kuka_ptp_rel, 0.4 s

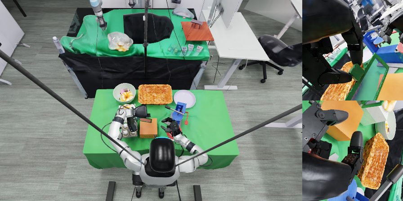R joints -25 -45 47 -13 51 13 -39, 309 -27 184, 18 96 -21, 98 -18 -1, 28, tips -3 69 125, 2 105 125, -40 49 63. L joints -72 56 -60 32 54 -57 30, 349 108 229, 34 -6 -94, 14 99 -1, 20, tips -13 -73 122, -11 -103 121, -51 -47 58. Camera -164 47 1265, 53 1 -85, 3 -100 1

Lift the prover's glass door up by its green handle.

R: PTP_REL {A1 -2.86, A2 10.10, A3 -1.00, A4 5.69, A5 7.90, A6 2.59, A7 -1.21}
R: GRIP(32.4)
L: PTP_REL {A1 -0.05, A2 0.15, A3 -0.12, A4 0.04, A5 0.04, A6 -0.07, A7 0.25}
L: GRIP(3.3)
